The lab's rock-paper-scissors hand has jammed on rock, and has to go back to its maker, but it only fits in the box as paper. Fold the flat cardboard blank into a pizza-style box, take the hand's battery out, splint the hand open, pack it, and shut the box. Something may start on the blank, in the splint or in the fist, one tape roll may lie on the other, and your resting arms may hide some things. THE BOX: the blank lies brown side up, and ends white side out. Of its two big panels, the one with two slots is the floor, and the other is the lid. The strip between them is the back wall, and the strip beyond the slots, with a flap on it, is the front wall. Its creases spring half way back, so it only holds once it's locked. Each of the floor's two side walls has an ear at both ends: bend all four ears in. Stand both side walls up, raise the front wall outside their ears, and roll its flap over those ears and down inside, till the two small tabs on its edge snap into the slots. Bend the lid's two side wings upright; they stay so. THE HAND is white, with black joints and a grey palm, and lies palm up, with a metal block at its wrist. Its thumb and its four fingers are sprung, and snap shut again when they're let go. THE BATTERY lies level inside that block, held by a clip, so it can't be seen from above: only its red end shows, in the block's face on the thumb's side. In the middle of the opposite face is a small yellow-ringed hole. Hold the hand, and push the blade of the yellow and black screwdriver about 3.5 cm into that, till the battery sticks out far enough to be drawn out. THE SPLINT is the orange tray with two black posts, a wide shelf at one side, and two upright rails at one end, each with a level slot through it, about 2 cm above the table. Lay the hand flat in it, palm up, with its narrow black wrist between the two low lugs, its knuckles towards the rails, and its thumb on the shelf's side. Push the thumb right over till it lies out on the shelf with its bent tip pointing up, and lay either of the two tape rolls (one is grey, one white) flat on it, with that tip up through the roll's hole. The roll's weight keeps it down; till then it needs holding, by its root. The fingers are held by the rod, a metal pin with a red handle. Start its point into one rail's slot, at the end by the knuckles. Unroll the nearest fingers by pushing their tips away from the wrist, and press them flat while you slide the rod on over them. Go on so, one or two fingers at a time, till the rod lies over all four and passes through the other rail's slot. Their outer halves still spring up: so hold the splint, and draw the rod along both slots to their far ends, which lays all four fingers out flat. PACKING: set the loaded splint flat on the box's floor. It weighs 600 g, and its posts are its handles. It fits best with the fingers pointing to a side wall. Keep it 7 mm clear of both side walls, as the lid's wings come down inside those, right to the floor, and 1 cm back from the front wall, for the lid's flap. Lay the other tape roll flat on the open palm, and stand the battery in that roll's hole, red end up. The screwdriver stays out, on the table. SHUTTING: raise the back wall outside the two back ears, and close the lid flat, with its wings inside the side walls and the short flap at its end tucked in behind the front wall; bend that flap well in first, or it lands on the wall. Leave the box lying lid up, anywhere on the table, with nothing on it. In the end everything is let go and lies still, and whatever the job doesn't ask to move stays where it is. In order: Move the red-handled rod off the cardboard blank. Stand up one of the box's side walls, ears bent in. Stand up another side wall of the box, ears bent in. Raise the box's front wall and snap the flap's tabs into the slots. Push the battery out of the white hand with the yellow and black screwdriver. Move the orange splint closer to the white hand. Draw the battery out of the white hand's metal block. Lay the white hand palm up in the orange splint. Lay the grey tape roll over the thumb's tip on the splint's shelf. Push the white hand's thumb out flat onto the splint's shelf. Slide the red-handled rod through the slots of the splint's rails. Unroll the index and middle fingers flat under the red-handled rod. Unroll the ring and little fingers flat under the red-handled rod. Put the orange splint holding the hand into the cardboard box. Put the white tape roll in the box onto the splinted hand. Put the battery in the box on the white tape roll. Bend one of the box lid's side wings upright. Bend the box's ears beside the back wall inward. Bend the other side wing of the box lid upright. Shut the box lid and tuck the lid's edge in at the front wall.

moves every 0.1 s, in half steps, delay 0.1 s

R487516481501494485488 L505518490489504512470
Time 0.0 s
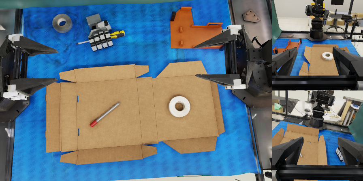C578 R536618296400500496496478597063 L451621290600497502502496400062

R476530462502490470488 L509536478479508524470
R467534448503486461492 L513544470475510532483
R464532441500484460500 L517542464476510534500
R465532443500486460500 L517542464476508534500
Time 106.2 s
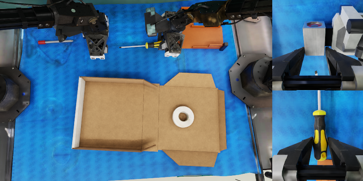C578 R517687336465594501493496600025 L471682330499600504499496600034

R473502503 L515498501502490499490
R480502503 L513500500
R486500503 L513504500
R491500503 L511500500
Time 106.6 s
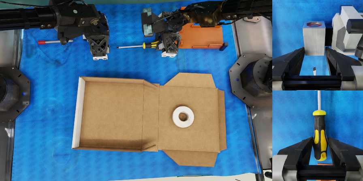C578 R515687336465594501493496600025 L471683330498600504493496600034

R491500503 L509498501
R491500503 L509494501
R491500503 L506494500
R491500503 L506494500
R491500503 L508494499
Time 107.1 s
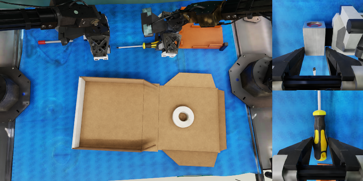C578 R515687336465594501493496600025 L472684330499600504493496600034

R494498502 L506494500
R496500501 L506494500
L506494500
L506494500
L506494500
L507494502
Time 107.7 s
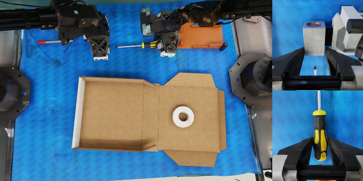C578 R514687336465594501493496600025 L472684330499600504493495600034

L507496502
L504498501
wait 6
R496500499 L500506500
R493502498 L498512501
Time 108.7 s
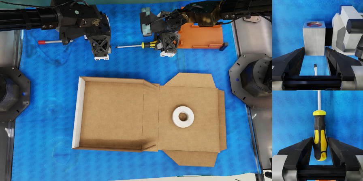C578 R514687336465593501493496600025 L473683330499600505494495600034

R490504497501500497490 L500514500
R490506497 L500514500
R489506498 L497514499
R490506497 L495514498
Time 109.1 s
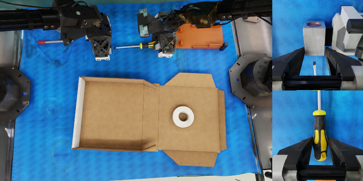C578 R512688336465594502492495600025 L473685331499600505493495600034

R490506497 L495510498
R490506497 L495508498
R493504498 L492506496
R496502499 L492506496
